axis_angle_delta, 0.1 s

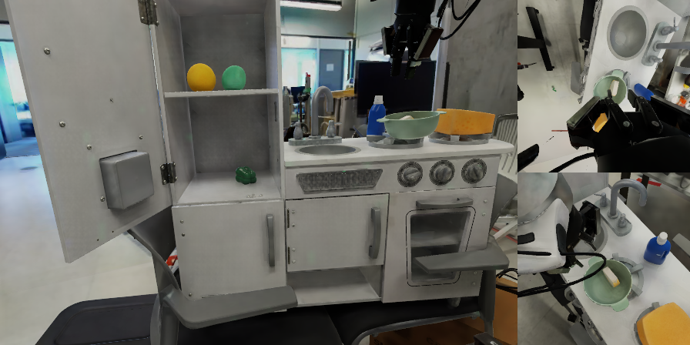R 748 -115 264, 24 -9 -97, 97 2 24, 39. Camera 211 407 215, 92 -30 -24, -32 -95 -5

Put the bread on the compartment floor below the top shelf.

position: 2.1 -3.6 -0.6; rotation: 0.37 0.32 -0.87 8.9; gripper: 3.9
